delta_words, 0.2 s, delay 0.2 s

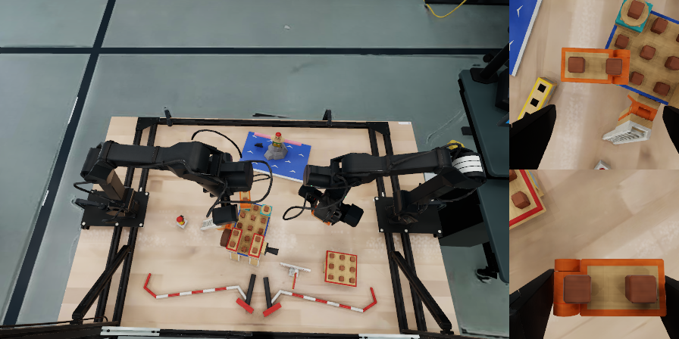R 208 913 270, -15 95 -28, -83 4 56, 63. L -68 800 292, 25 97 6, 12 3 -99, 77. Camera 1034, 0 91 42, 100 0 0

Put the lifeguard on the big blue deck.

R left 18 up 12 away 5 tipaway 2 cw 6 close 41 L left 14 down 1 near 8 tipaway 1 ccw 3 open 1
